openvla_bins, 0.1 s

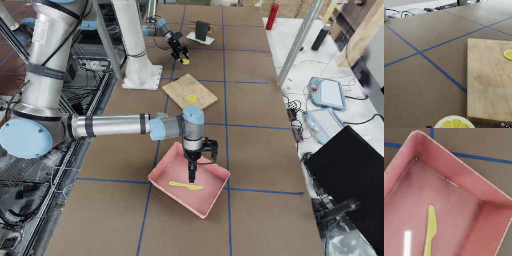R 2 203 868, -1 82 57, -4 57 -82, 87. L -52 -505 1466, 57 81 16, -70 57 -42, 57. Camera 996, 0 -57 -82

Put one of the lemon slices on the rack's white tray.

128 128 128 128 128 128 255 124 111 140 129 119 117 50
